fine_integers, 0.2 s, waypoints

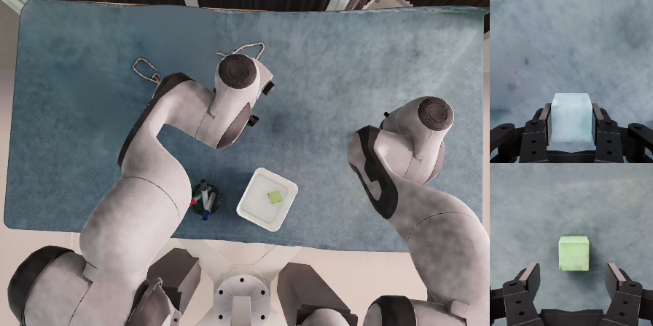R 561 -324 90, 0 0 -100, -85 52 -1, 58. L 573 71 143, -2 3 -100, -59 -81 -1, 32. Camera 365 20 1170, 8 1 -100, 12 -99 0
56099,-32365,9034,-15359,27395,-93,5781,57262,7128,14344,-29633,9633,524,3247

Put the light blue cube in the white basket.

56086,-32389,8988,-15372,27373,-115,5831,54285,6762,16344,-29538,9789,535,0
